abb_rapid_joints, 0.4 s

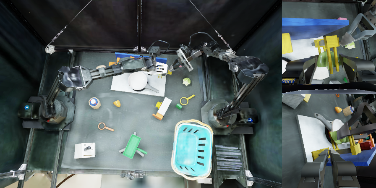R joints -73 15 29 65 73 -11, 252 -184 115, -34 79 -51, 29 60 74, 0. L joints 21 38 -27 4 46 -61, 227 -129 122, 24 -50 -83, -24 -86 45, 44. Camera -192 -20 1043, 30 0 -95, 3 -100 1
T_ROB_R: MoveAbsJ [-72.6,15.0,29.1,65.1,73.0,-11.4], vmax, fine, tool0;
T_ROB_R: g_MoveTo 0.0;
T_ROB_L: MoveAbsJ [21.1,37.6,-27.2,3.8,45.9,-61.4], vmax, fine, tool0;
T_ROB_L: g_MoveTo 43.8;

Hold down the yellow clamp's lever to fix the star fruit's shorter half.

T_ROB_R: MoveAbsJ [-72.8,14.5,28.9,65.2,73.0,-11.3], vmax, fine, tool0;
T_ROB_L: g_MoveTo 2.3;
